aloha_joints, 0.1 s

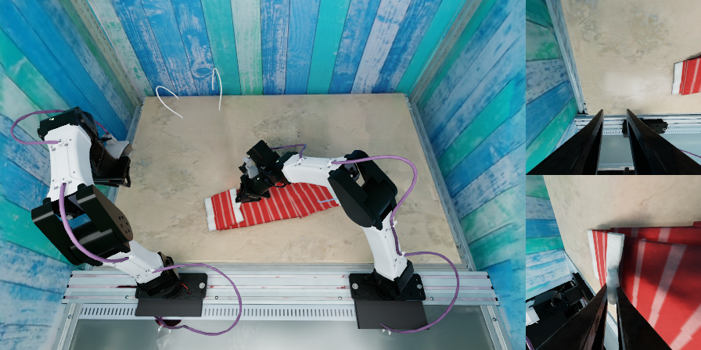R joints 47 124 82 -20 -38 42, 260 120 44, -20 69 -70, 16 -68 -71, 9. L joints 28 93 86 -84 0 29, 249 438 181, -1 -1 -100, -1 -100 1, 30. Camera -108 22 852, 49 2 -87, 1 -100 -2
[0.490, 1.621, 1.507, -1.463, 0.000, 0.500, 0.33, 0.813, 2.169, 1.435, -0.354, -0.664, 0.728, 0.10]

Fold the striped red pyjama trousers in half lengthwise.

[0.490, 1.621, 1.507, -1.463, 0.000, 0.500, 0.33, 0.856, 2.213, 1.609, -0.650, -0.443, 0.673, 0.00]
